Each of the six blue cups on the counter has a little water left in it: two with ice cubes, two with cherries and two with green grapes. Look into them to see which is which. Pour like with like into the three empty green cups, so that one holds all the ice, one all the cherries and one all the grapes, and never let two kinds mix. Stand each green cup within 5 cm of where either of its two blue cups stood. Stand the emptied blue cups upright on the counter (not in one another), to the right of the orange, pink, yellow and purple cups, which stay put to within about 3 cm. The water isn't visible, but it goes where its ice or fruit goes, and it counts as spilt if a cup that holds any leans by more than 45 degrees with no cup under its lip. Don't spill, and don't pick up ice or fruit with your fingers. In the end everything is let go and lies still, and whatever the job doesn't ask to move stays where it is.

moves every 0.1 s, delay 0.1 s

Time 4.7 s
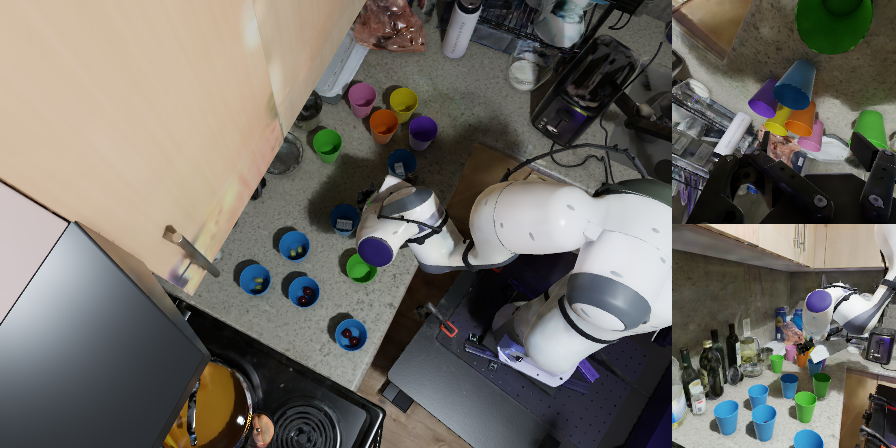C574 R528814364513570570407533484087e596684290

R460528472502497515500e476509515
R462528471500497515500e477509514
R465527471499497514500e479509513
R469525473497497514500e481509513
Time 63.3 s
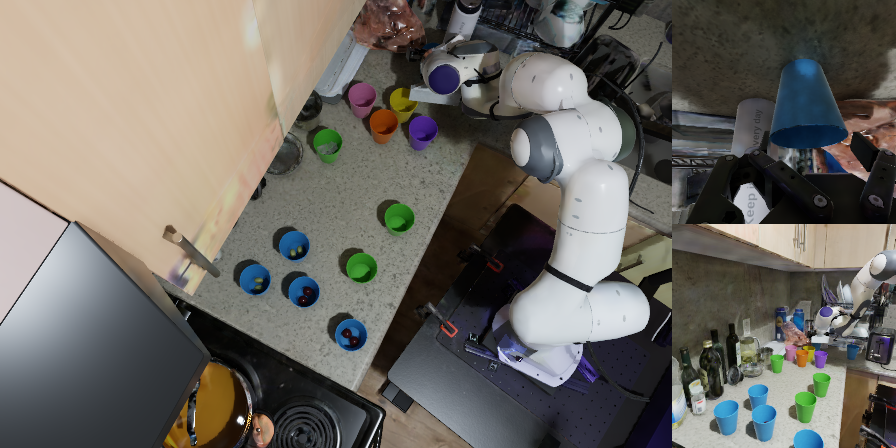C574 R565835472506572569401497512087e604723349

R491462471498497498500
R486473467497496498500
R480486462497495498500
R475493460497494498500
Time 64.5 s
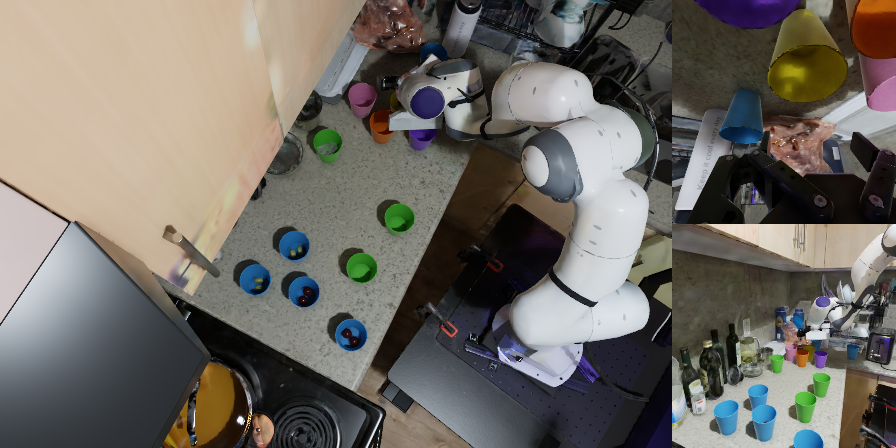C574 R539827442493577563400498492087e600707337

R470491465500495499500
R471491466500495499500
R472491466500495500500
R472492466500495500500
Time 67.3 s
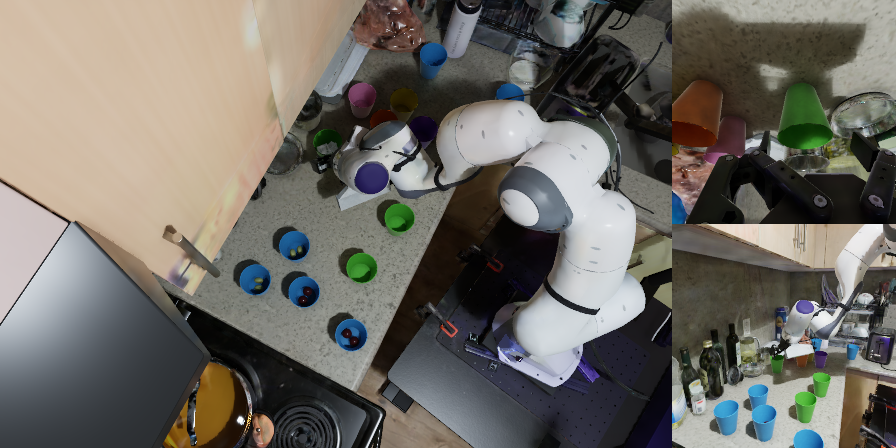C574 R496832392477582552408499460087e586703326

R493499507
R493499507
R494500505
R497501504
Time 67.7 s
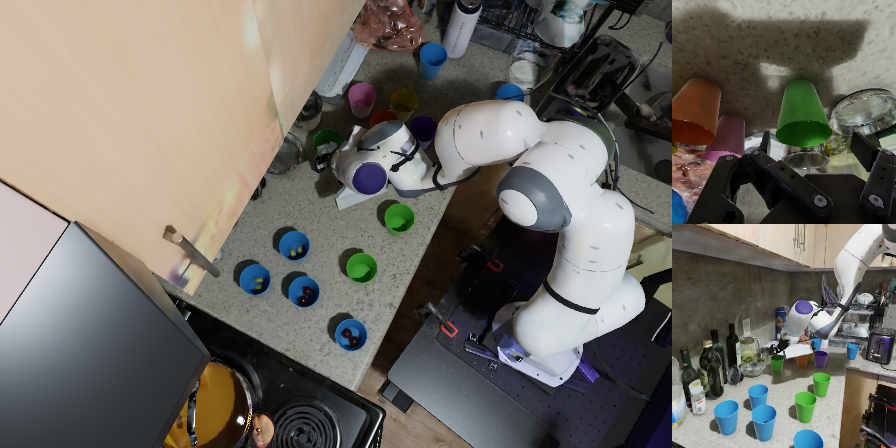C574 R494831393477581553408499461087e585703327

R499501502
hold
hold
hold
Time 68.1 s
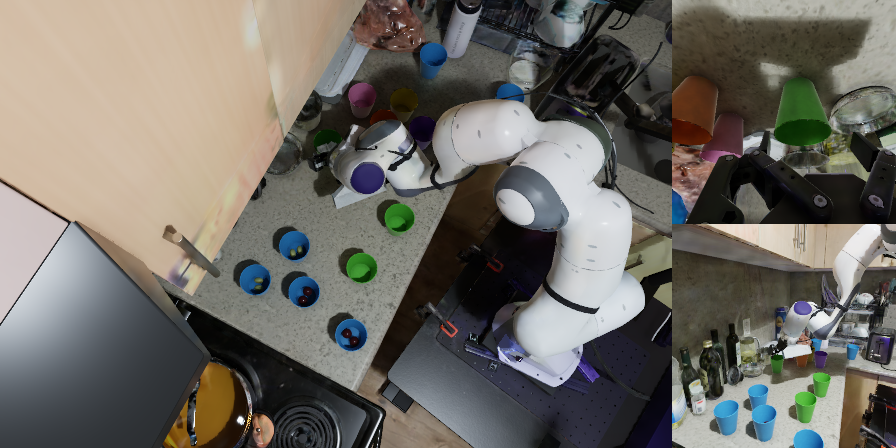C574 R494832394477581554408499462087e585704327

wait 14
R500505501
R500511503
R498519506
R495526508
R492531510
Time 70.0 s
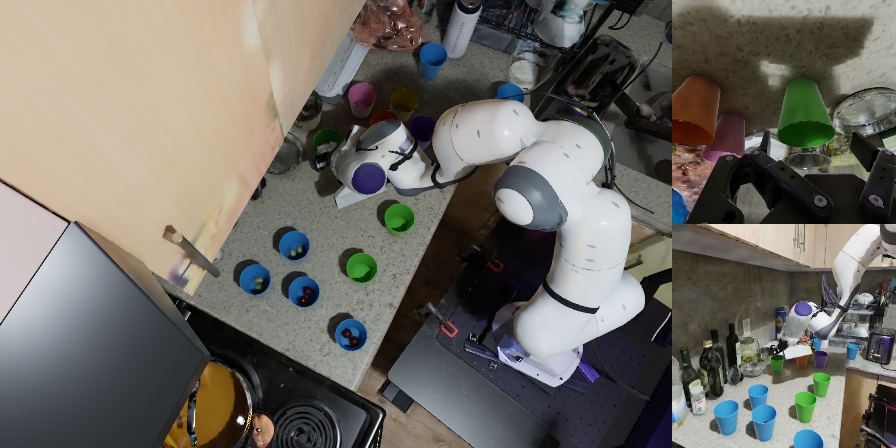C574 R495834394477581554408500461087e584705328

R490534512
R488531516
R486528519
R485521522
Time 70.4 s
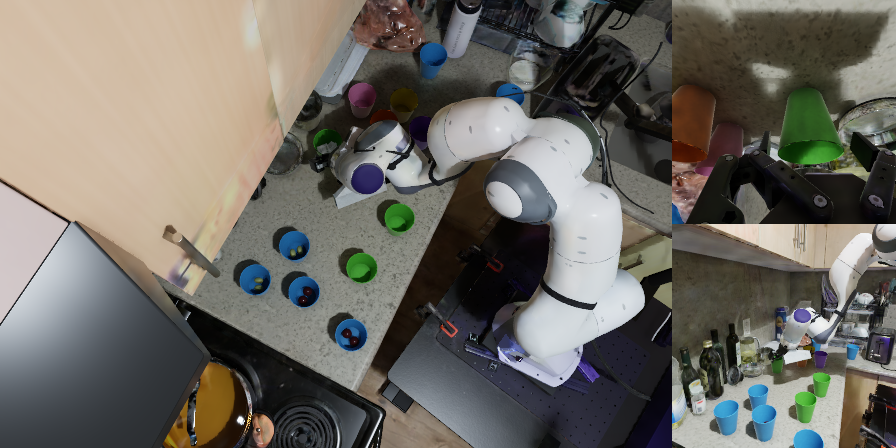C574 R494841397477581554408500461087e582710332

R484516523
R486512521
R487510518
R490510512
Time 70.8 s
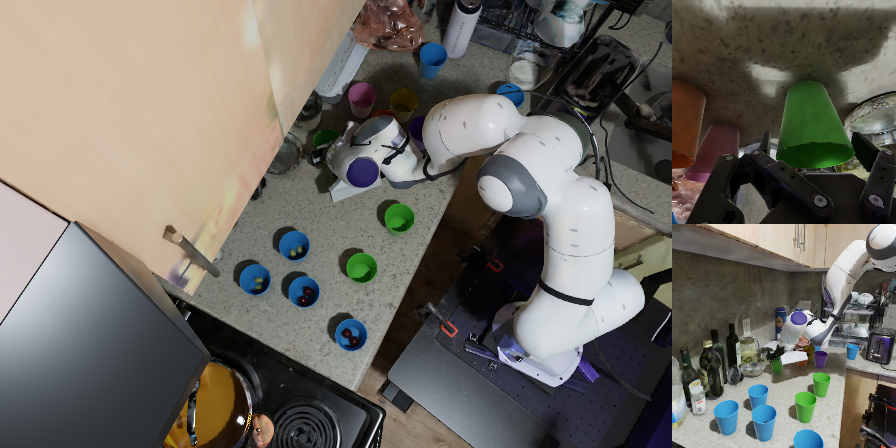C574 R491843403477581554407498462087e581714335

R493510507
R495510504498498499460
R496509502498499499460
R496508502498499499460
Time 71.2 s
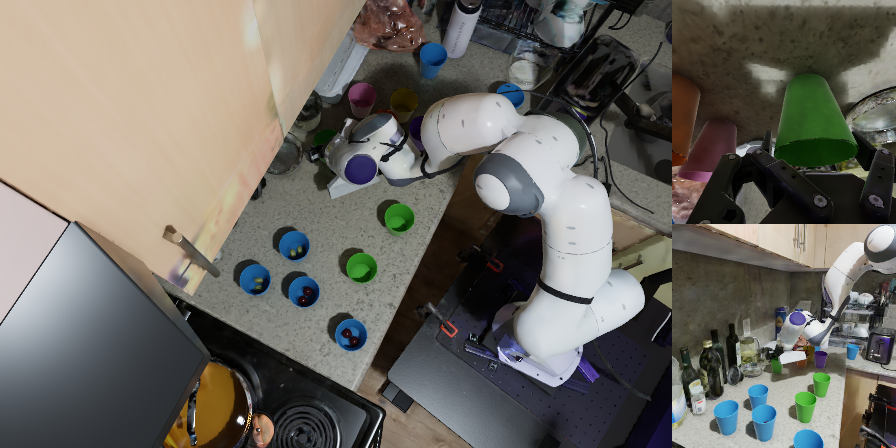C574 R491843404476580555408499462078e580715336

R496509501498499499460
R496508501498499499460
R497508500498499499460
R498508499
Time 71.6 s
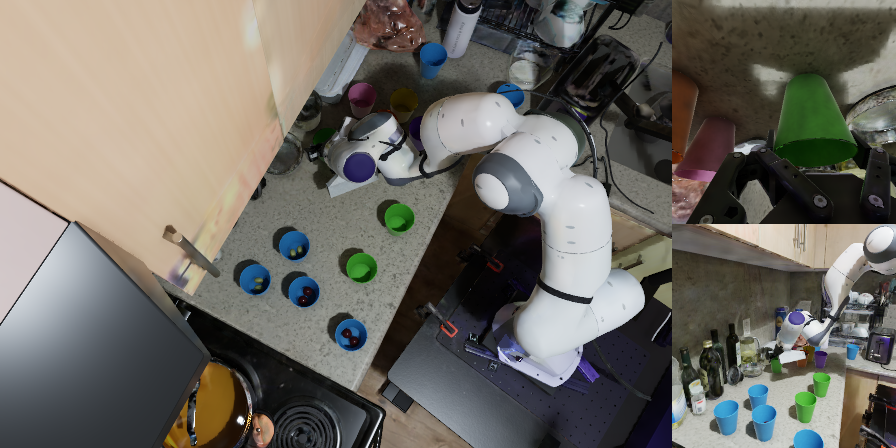C574 R490843405477581554408499461078e580716336

R499508498
R500508497
R500508496
R501500496
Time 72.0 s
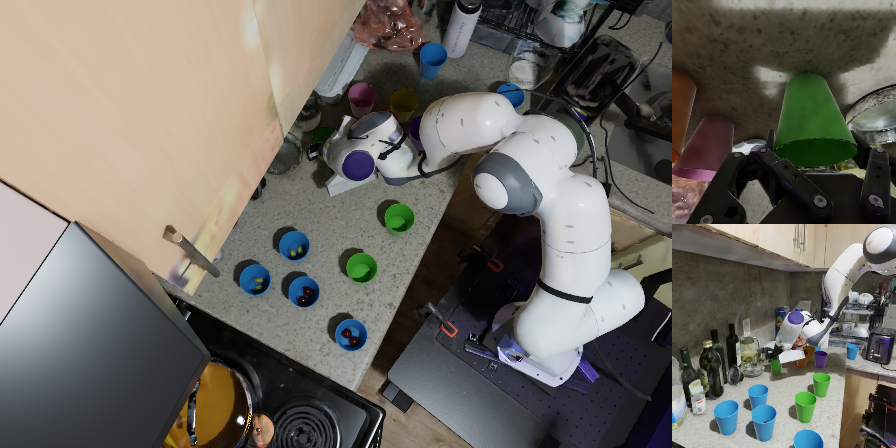C574 R489843405476581554408499461078e580716337

R501492496
R502478495
R502463495
R504445495
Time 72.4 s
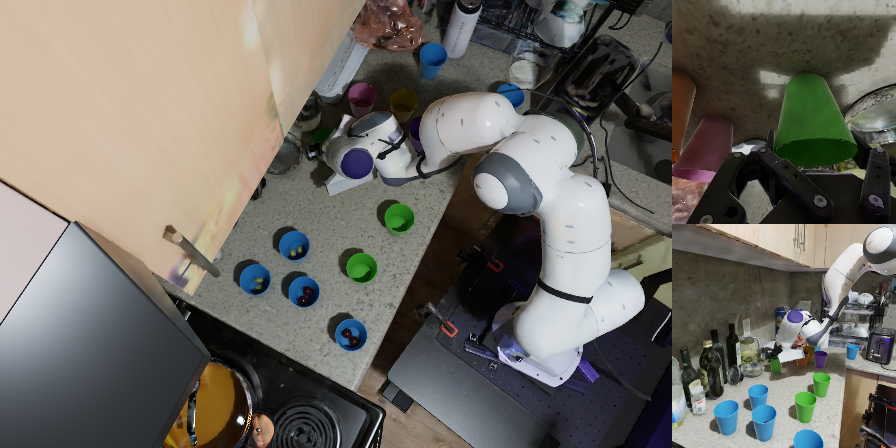C574 R488842405477582552408499461078e581714336

R507432495
R512430493
R515435491
R517454490
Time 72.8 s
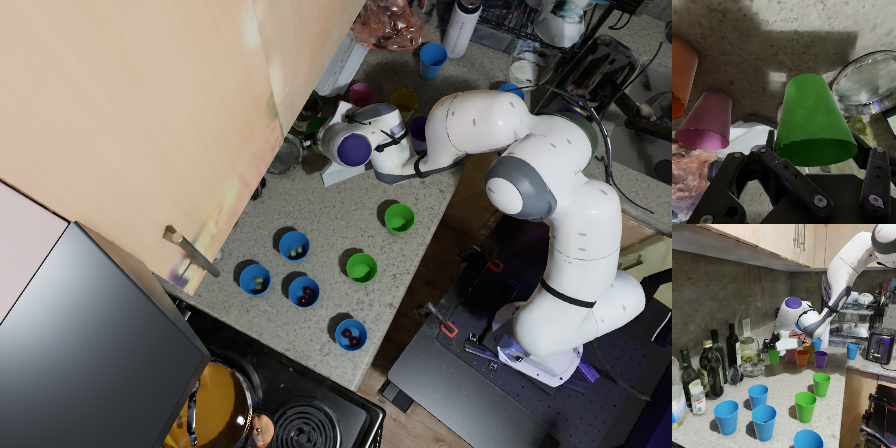C574 R486825406475582552408497461078e584708332

R517472490
R516486491
R514493492
R512494493
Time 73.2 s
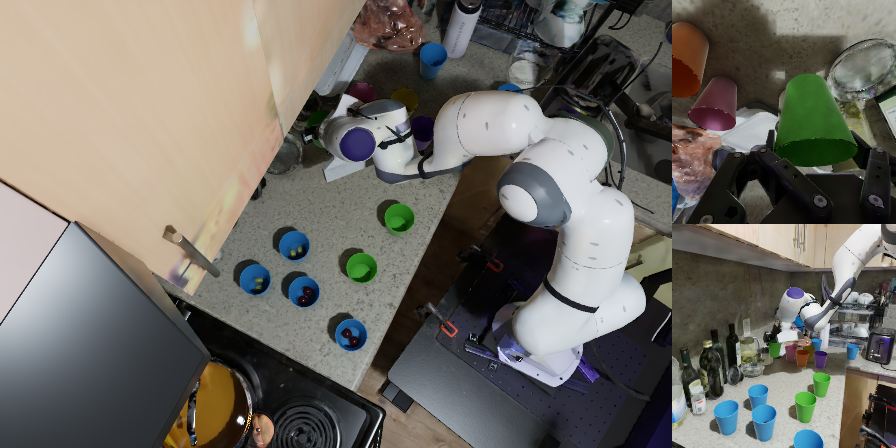C574 R488820405476582552408498460078e587704328

R510492495
R507491497
R504493499
R502496500
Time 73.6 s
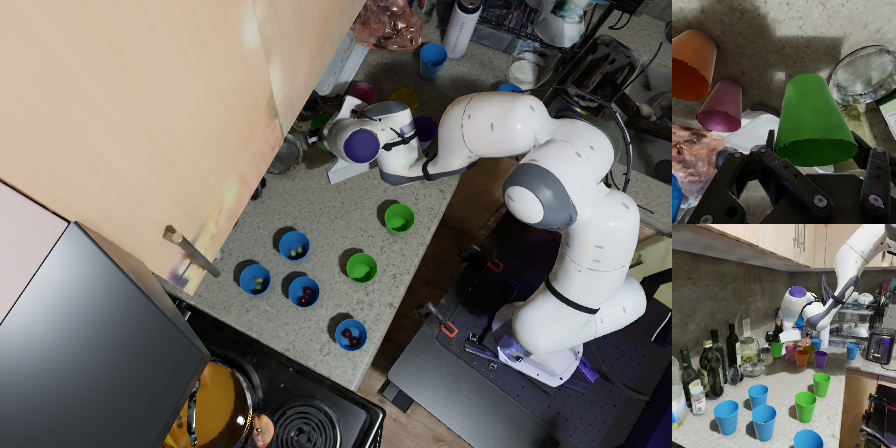C574 R490818403476582552408498460078e588702327

hold
R500502501
R499503502
R498502502
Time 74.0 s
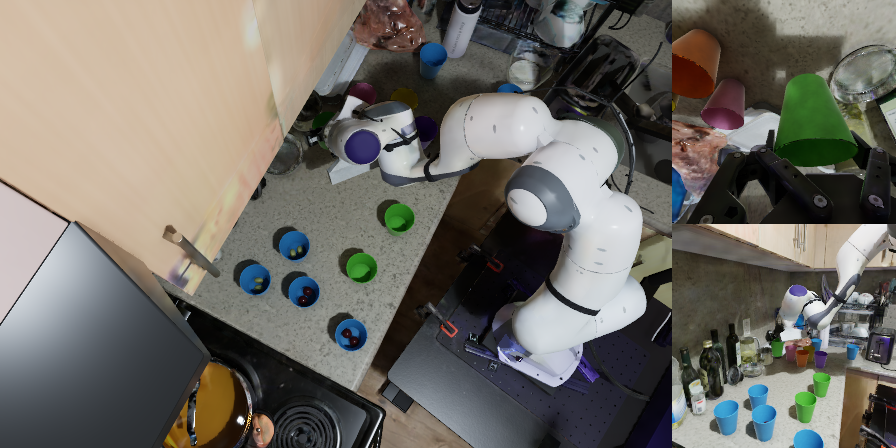C574 R491817403477582553408499461078e588701326

R498502502
R497502501
R497502501
R497502501
R497502501
R497502501
R497501501
R497500502
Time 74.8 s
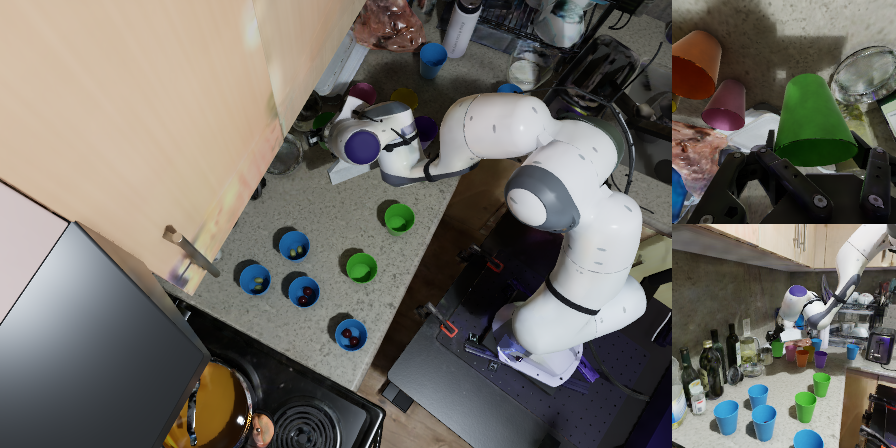C574 R491818403477582553408500461078e588701326

R497500502
R498500502
hold
hold
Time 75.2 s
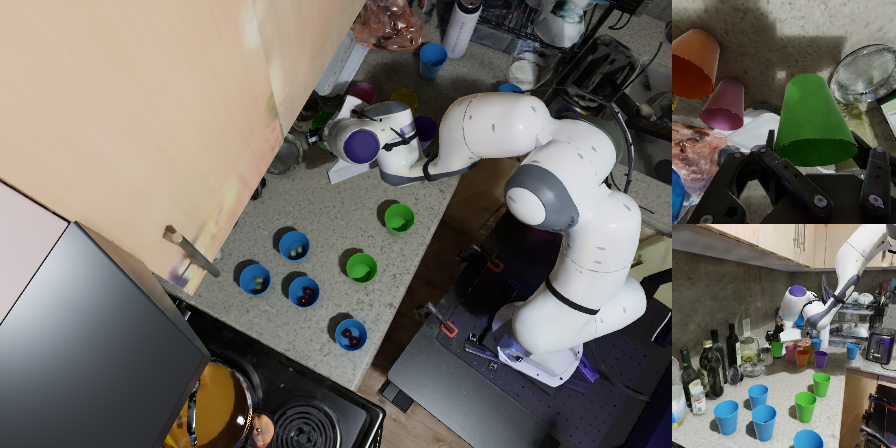C574 R490818404477582553408499461078e588702326

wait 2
R502496492
R504492484
R507492470
R513492457
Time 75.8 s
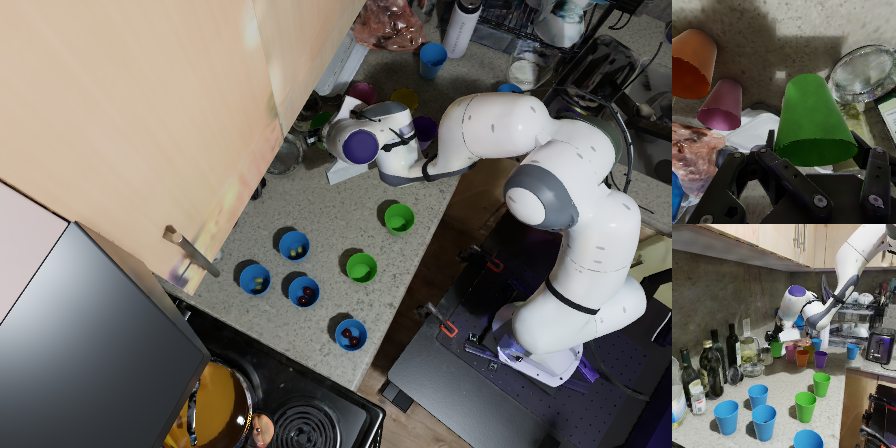C574 R489818402476582552408499460078e588701325

R518492450
R522491447
R524490447
R525490448503502500490
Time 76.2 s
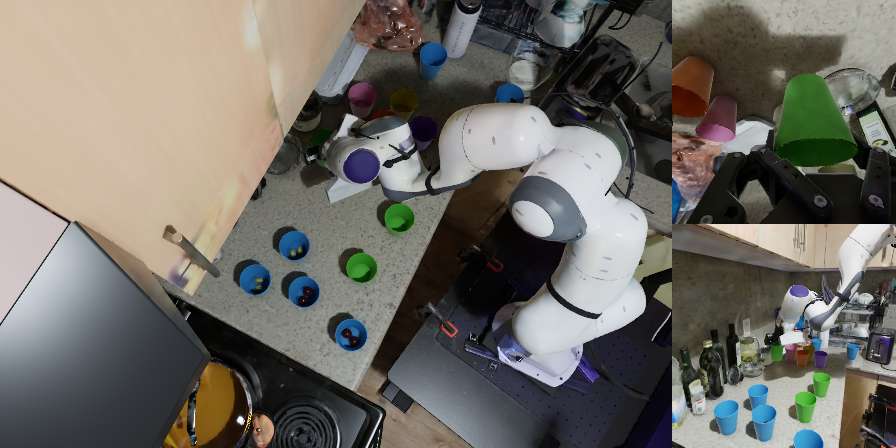C574 R490818388476583551408498460078e588697320

R526491448503502500490
R526491448503502500490
R526491449503501500490
R525491450503501500490
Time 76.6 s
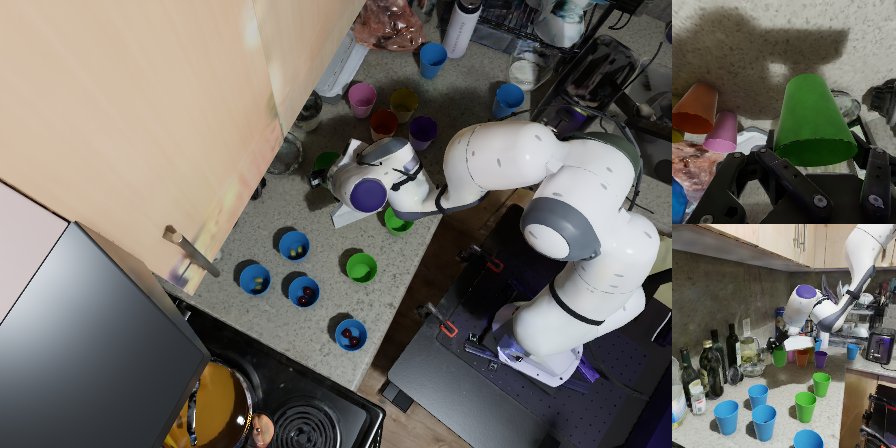C574 R493818373476583551408497460078e590692311

R525491451503501500490
R525491452503501500490
R524497458503501500490
R522502463503502500490
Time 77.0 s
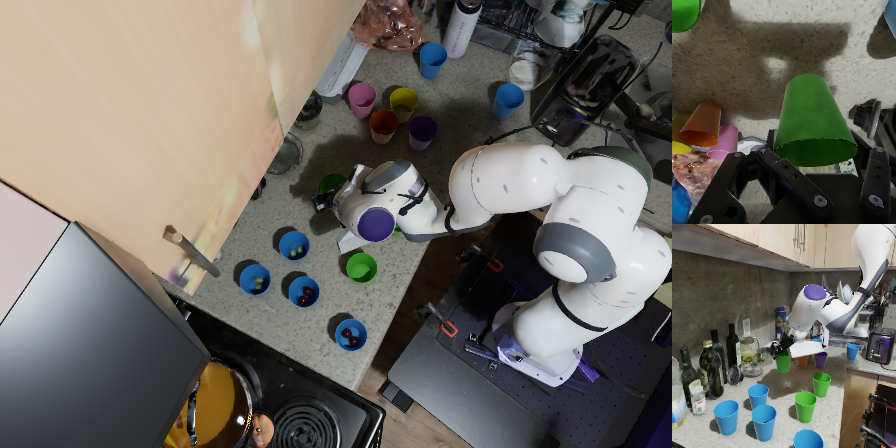C574 R497818358476583550408498460078e591688304

R519515476503502500490
R515527486503501500490
R511536494
R507541497
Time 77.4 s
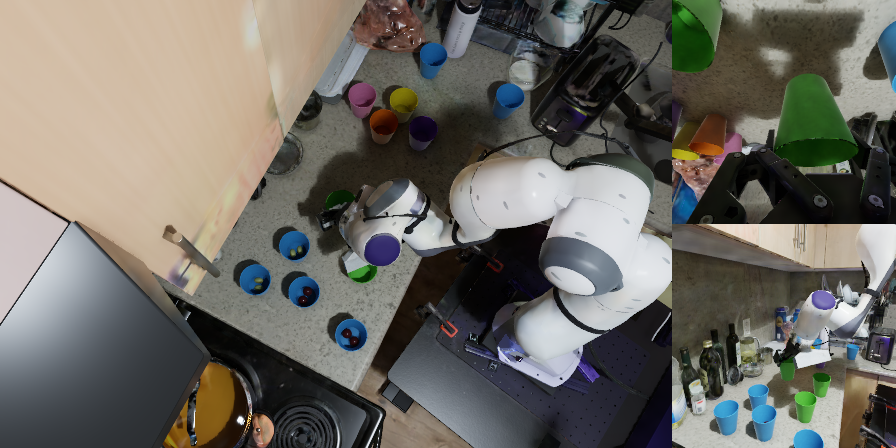C574 R501823352477581554408500461078e590688303

R503537498
R499532500
R497526501
R496522501
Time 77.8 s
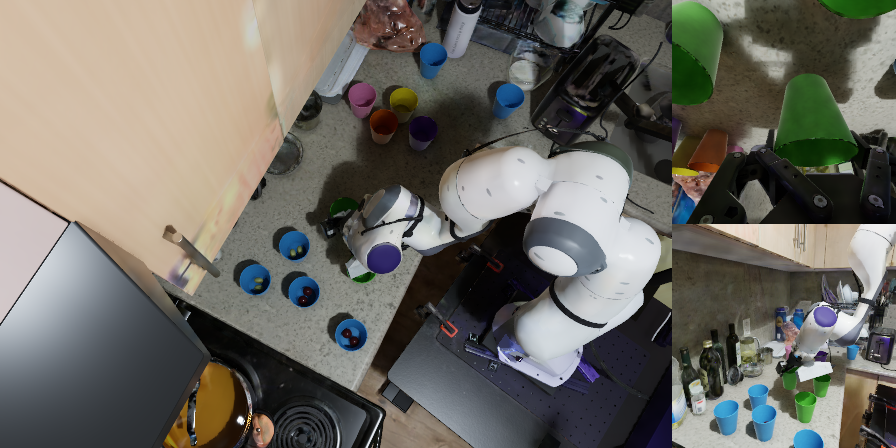C574 R502834351478582553408500461078e587692309

R497519501
R498516501
R499513501
R499512501
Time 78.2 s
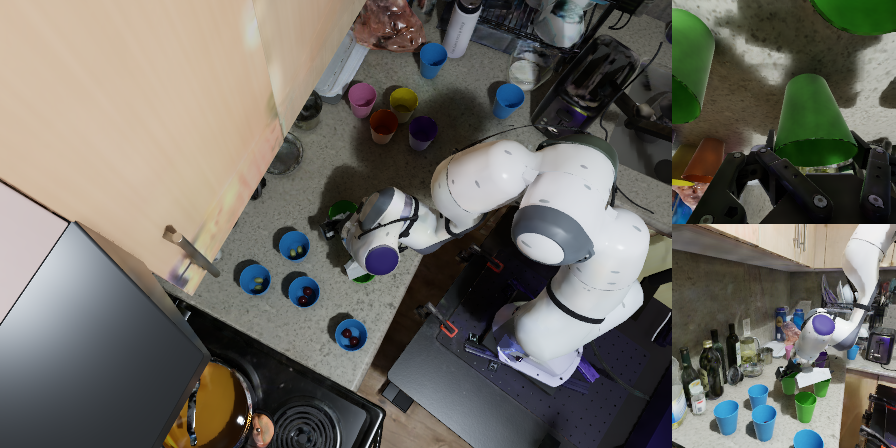C574 R502839352478582553408500461078e584695313

R499511500
R500511500
R500509500
R500506500
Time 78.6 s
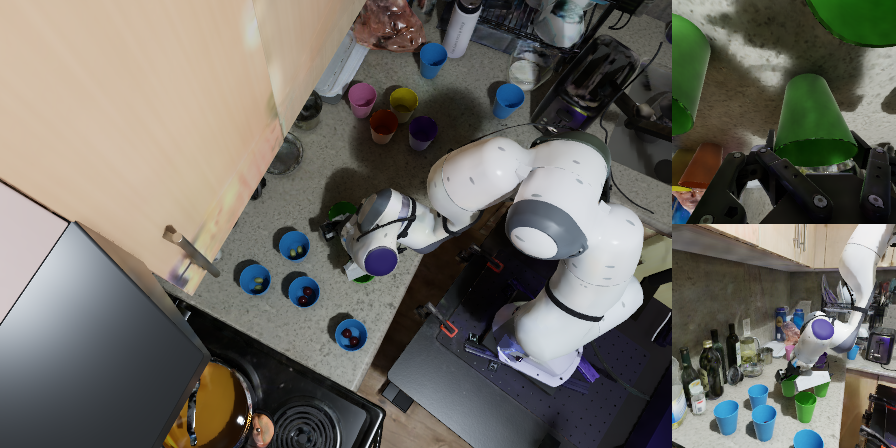C574 R501842352478582553408500461078e583697315

R500504500
hold
hold
hold
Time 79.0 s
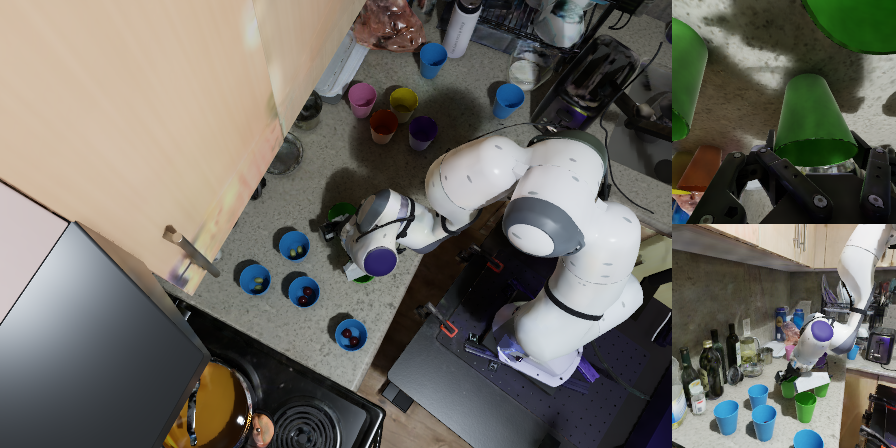C574 R501842352477582553408500461078e582697316

hold
hold
hold
hold
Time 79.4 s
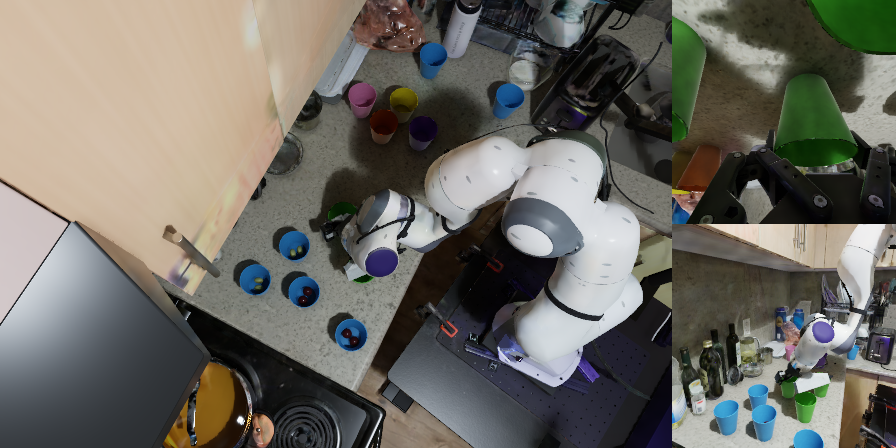C574 R501842352477581554408499461078e582697316

hold
R501500499499500500514
R502500499499500500509
R501500499499500500509
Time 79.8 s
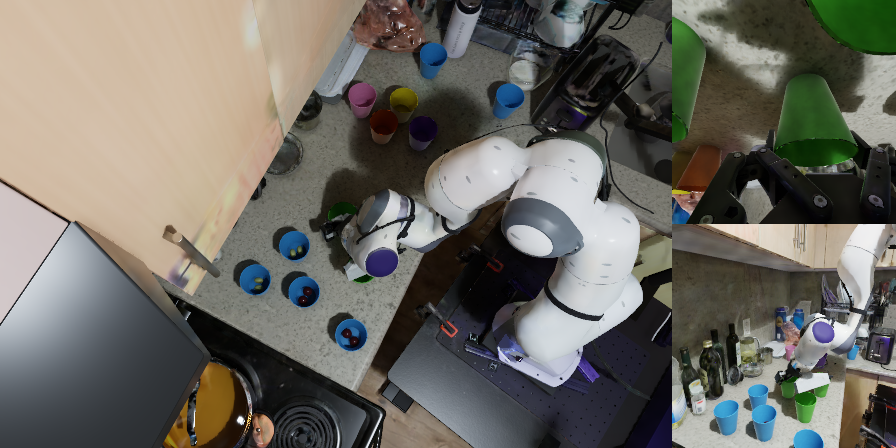C574 R501843352477581554408499461082e582697316

R501500498499500500505
R501500498
hold
hold
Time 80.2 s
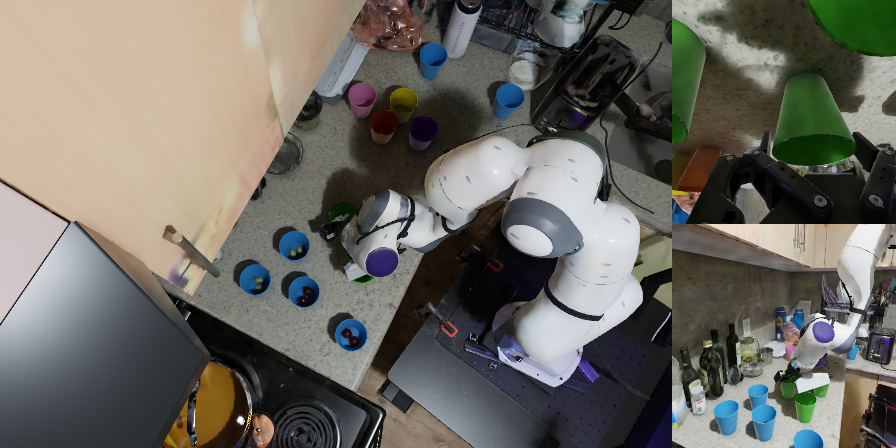C574 R501843352476581553408499461087e582697316

hold
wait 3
R503489498
R504480495
R505466492
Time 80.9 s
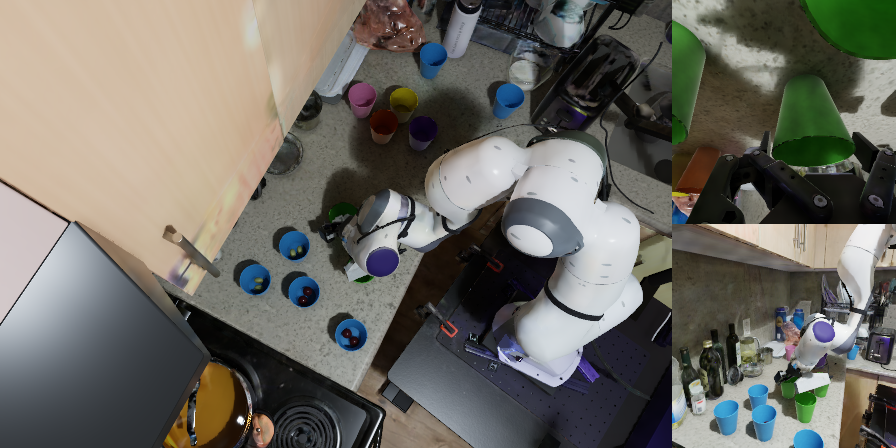C574 R501842351476582552408498461087e583696314

R505454489
R501450486
R498450484503499499500
R490462480503499498500
